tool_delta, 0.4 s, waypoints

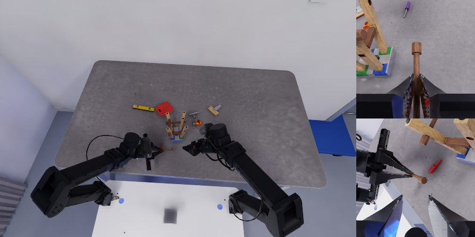R 41 811 322, -81 55 20, 58 67 47, 30. L -81 885 332, 80 55 25, 16 21 -96, 7. Camera 973, 0 86 50, 100 0 0

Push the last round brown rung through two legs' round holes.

R500500500500500500498 L538485509498521535493
